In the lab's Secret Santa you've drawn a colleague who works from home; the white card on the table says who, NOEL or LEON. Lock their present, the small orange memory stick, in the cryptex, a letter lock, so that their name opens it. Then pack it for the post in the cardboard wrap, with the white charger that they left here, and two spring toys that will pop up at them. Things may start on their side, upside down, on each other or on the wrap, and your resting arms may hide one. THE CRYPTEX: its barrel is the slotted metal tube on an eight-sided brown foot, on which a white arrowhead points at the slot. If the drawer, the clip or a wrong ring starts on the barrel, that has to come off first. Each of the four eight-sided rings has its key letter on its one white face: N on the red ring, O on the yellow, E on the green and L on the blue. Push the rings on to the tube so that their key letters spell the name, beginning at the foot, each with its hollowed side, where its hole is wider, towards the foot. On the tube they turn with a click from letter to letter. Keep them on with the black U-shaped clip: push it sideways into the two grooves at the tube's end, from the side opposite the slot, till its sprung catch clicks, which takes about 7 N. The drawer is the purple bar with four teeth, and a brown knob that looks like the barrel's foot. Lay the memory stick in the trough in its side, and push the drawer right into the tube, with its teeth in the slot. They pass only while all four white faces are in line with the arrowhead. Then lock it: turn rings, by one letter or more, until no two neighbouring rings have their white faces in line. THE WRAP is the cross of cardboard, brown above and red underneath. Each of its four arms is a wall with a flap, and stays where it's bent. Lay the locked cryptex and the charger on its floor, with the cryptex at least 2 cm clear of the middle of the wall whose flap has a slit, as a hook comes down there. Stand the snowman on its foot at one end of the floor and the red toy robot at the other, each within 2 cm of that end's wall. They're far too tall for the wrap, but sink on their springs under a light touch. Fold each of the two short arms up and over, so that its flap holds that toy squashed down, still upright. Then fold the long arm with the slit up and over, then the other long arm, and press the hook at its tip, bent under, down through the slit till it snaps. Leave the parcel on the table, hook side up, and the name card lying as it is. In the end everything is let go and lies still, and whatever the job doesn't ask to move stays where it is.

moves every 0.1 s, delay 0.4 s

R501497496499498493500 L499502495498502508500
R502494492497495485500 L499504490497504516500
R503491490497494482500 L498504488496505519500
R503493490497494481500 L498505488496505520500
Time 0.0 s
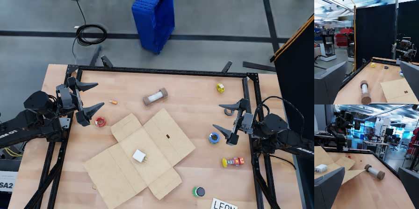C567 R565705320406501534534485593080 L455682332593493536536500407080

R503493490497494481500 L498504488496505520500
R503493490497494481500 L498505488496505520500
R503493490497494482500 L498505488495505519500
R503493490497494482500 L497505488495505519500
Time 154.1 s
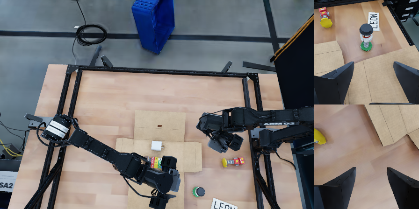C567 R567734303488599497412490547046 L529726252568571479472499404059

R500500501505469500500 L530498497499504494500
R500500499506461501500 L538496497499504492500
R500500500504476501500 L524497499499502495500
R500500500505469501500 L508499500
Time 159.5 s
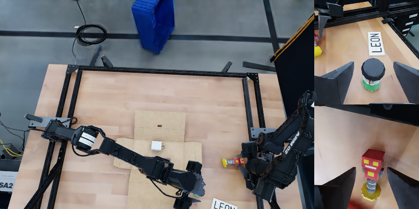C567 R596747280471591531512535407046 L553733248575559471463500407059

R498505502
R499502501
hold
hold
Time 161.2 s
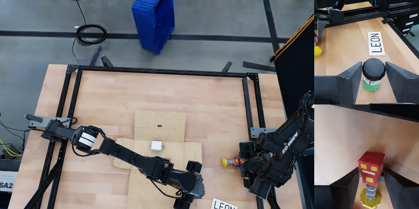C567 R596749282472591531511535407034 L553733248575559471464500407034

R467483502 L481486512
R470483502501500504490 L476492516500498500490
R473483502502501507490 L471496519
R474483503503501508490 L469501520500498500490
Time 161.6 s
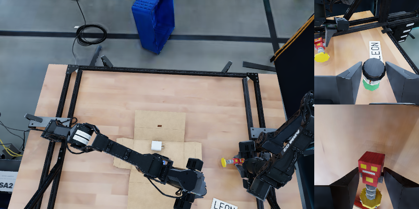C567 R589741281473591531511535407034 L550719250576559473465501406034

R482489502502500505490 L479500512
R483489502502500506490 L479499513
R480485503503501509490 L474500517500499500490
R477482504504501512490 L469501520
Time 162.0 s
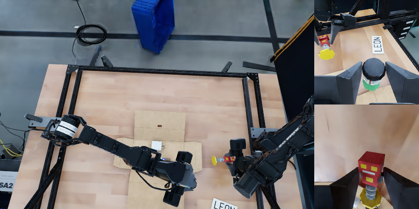C567 R578735282467588533508538408034 L539717257576560475468501405034

R484488502503500508490 L479500513
R484488502503501508490 L478500513500499500490
R481485503504501510490 L473499516500498500490
R477482504504501512490 L468501519
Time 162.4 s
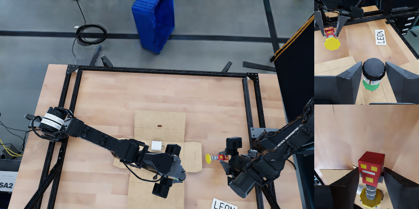C567 R571730284458583537504542409034 L530717264576560476470501405034

R484488503503500508490 L479501513
R493494501493511509490 L479500513500499499490
R499499500483522512490 L474500516500498499490
R500499500478528515490 L469501520
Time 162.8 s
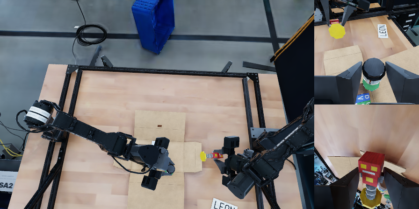C567 R564725285448575541498547412034 L519716270577560477471501404034

R500499500485518510490 L479501514
R500500500486518510490 L479501513500499500490
R500500500483522512490 L473500515
R500499500478527515490 L468501520500499500490
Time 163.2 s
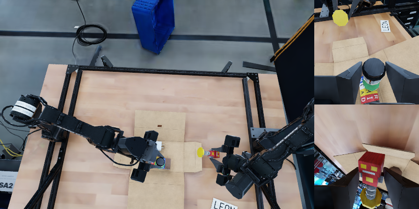C567 R562724285446573542469530410034 L510717277577560479473501404034

R499498500485518511490 L479501513
R500499500484521512490 L479506513500499501490
R500500500478528515490 L475508515500498500490
R500499500478528515490 L476509515
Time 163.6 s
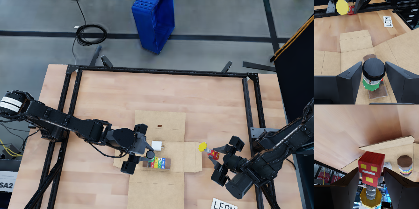C567 R562724285447573542438500421034 L499717285578559480475500403034

R499499499479527515490 L487520508
R500499500478528516490 L495530503500499500490
R500499500478528516490 L497533502
R499499500474533518490 L499525502
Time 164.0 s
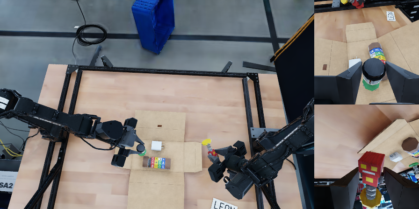C567 R562724285447573543420472447034 L491719290578560482477500403034

R499499500469538521490 L500519500
R499499500466543524490 L501510500
R500500500466543524490 L500503500
R500499500467542524490
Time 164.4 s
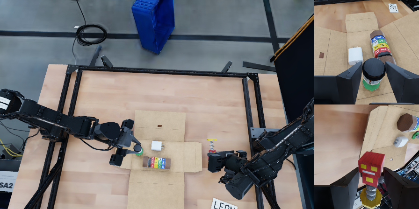C567 R562724285447573543417445492034 L489730290578560482477500403034

R500500500466543523490
R500499500466542523490
R500499500466542524490
R500499500466543524490
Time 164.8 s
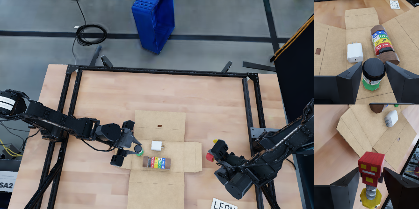C567 R562724285447574543458434562034 L489733290578560482477501403034

R500499500466543523490
R485497501482525522490
R470495503499509520490
R463494504508501518490
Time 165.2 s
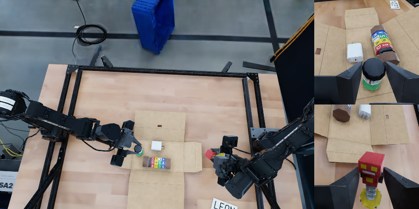C567 R562724285447574542525467591034 L489733291578560482477500403034

R464494504507501518490
R466499504507502518490
R466503503507502518490
R467508503507502519490
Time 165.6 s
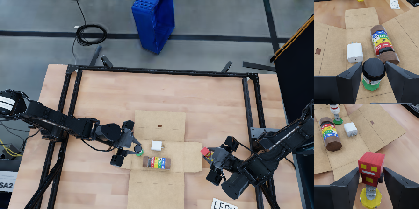C567 R551723286435559547552489585034 L489733291578560482477500403034

R469511503507501518490
R482508502505501511490
R486508501503501508490
R487511501503501508490
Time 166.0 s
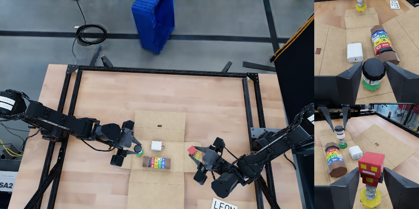C567 R539725287425539553555493583034 L489733291578560482477500403034

R487510501503500509490
R493509501502500504490
R498510501
R499509500
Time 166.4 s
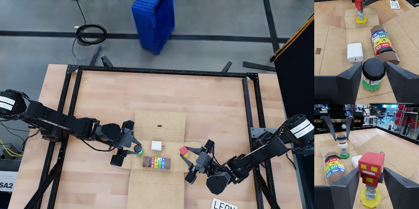C567 R531729288420524555556496583034 L489733291578560482477500403034

R499505499
R499503500
R499504500
R500504499
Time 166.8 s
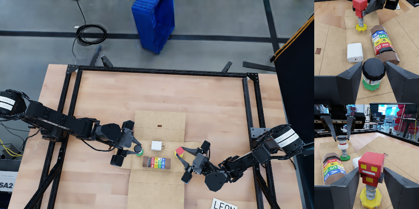C567 R529733288419521556556495583034 L489733291578560482477500403034

R500505500
R500505500
R500504500
R500502499
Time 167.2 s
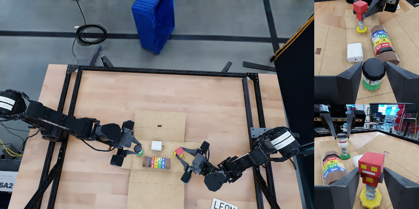C567 R529735288419521556556495583034 L489733291578560482477500403034

hold
hold
hold
hold
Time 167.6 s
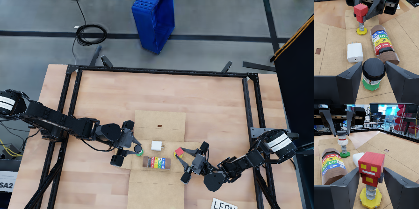C567 R529737288419520556556495583034 L489733291578560482477500403034

R499500500500500501519 L500501500500499500516
R499500500500500501519 L501499500500499500516
R500500500500500500517 L500500500500500500515
hold
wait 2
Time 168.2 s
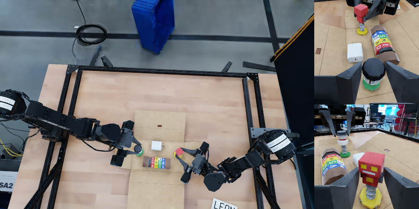C567 R529737288419520555556497583050 L489733290578559482478501403047

hold
R515488491 L509486500
R530476482499500499500 L518473500500501499500
R530483485499495496500 L529478500500502497500
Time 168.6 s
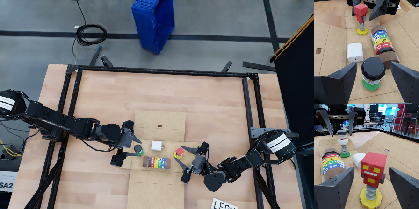C567 R529737288419520556556496583052 L489733291578560482478500403050

R522495493498491493500 L535491499500503497500
R517500495498490493500 L537497499499503497500
R516500494498490493500 L537496498499503497500
R516501496498490492500 L537497499500503496500
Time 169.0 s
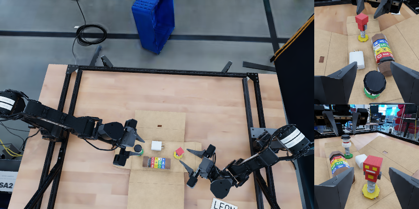C567 R538731283419522554555496583052 L496726290579558481477500403050

R515501496498490492500 L536497499500503496500
R516503496498490492500 L536497499500503497500
R516503495497489493500 L537497498499503497500
R516503495497489493500 L537497499499503497500
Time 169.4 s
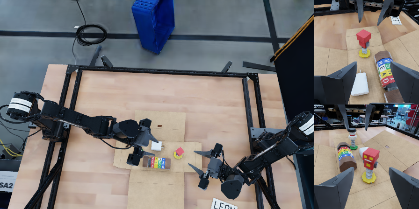C567 R544730281415532541542494591052 L511725289581555478473500404050

R517507495498488491500 L521500499
R518511495498486489500 L507500500
R516515495497485489500
R512516497497487491500
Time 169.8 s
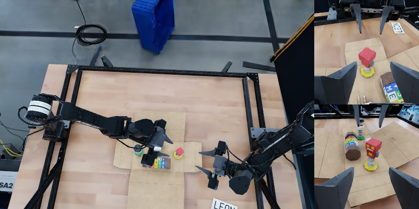C567 R550731279414543527528495596052 L525725288582551474469500405050

R509514498498490492500
R506511498499492494500
R504509498499494496500
R504508498499495497500
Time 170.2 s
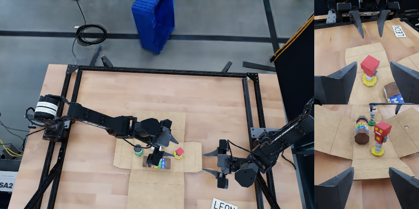C567 R557736277417556509509496600052 L527724289582550473469500405050

R503506499499496497500
R503506500499497497500
R503506500500497497500
R503505499500497498500
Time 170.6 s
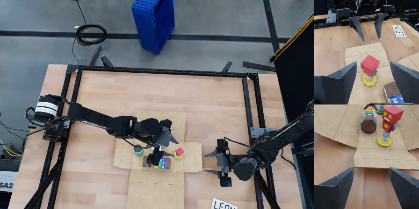C567 R559740277421561501500498600052 L527725289582551473469500405050

R502505499499497498500
R502504500
hold
hold
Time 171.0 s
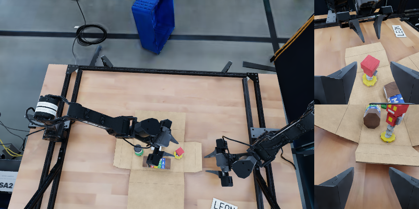C567 R560742276423564497496499600052 L527725289582551473469500405050

hold
hold
hold
R500500500500500500460 L500499500500500500460
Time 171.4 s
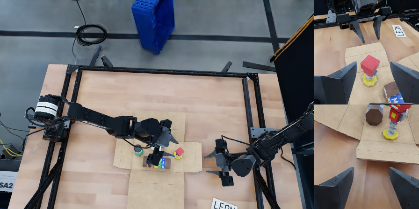C567 R560743276424565495494500600052 L527725289582551473469500405050

R500500500500500500460 L500500500500500500460
R500500500500500500461 L500500500500500500462
R500500500500500500481 L500500500500500500482
hold
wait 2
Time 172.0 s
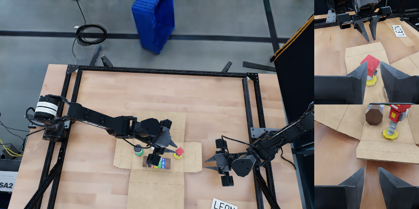C567 R560743276424565495494500600004 L527725289582551473469500405003

hold
R492506501 L506508499501503502500
R484511501501499499500 L512515498502506503500
R482505501500499501500 L510526499502504502500
R483496500500500503500 L504533500
R486488501500500505500 L500531500
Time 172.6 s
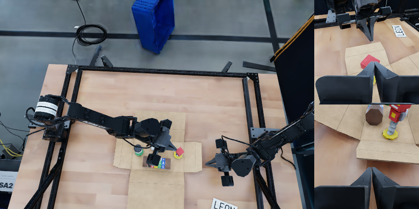C567 R559744277425565496495500600000 L528725288581551472468500405000

R486481500499500507500 L499524500
R485480500499500508500 L498518500
R483480500499500508500 L497514500
R480483501499500507500 L497513500
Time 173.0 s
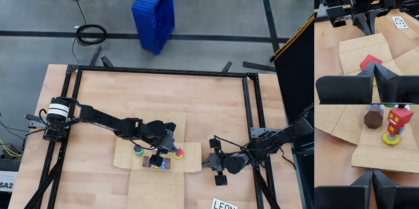C567 R553744277423563495494500600000 L530737288579553470464502407000

R479486501499500506500 L497510500
R478488500499500507500 L497508500500500503500
R478489500500500507500 L497509500500500503500
R482493500500500504500 L497508500
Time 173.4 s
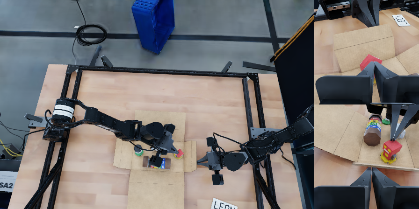C567 R546737277417555494493500600000 L531738288582549470464503407000

R486497500 L497509500
R489500500 L497509499
R489501500 L497508500
R489503500 L497508500
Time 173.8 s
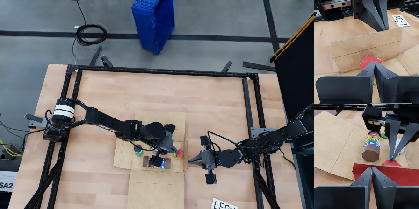C567 R538733277412548494493500600000 L531738288581550469463503407000

R489503500 L497509500
R491505500 L497509500
R493507500 L497508500
R496507500 L497504500
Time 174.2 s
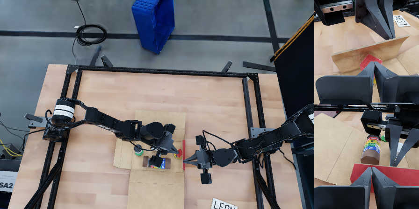C567 R534734278413548494493500600000 L531738288581550469463503407000

R498505500 L497501500
R499505500 L497499500
R499507500 L497497500
R500507500 L496492500
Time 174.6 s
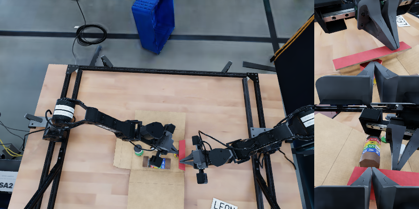C567 R531735278412547494493500600000 L531738288581550470463503407000

R500507500 L493488500
R501505500 L490482500
R501503500 L488479500
R501503501 L486479500
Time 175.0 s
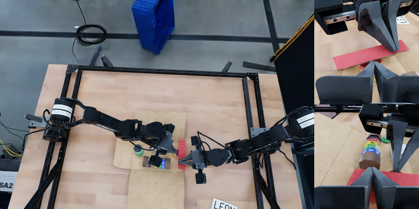C567 R530737278412547494493500600000 L529738288579553470464502407000

R501503500 L486479500
R504493500 L492487501
R505485500 L497496500
R503482500
